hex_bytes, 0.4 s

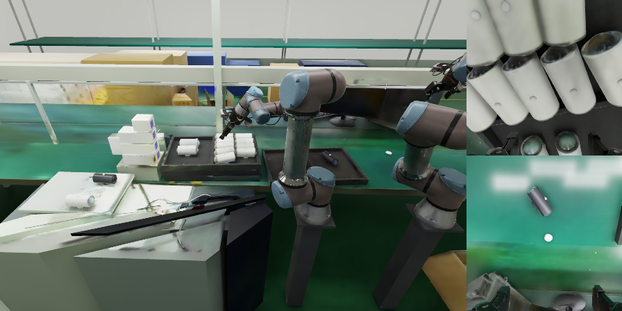R 986 415 1190, 6 87 50, -100 5 3, 88. L -57 648 1246, -56 82 12, -22 0 -98, 74. Camera 796, 0 53 85, 100 0 0

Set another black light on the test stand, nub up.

800800800800800800000CAC62755A93D8039C5280
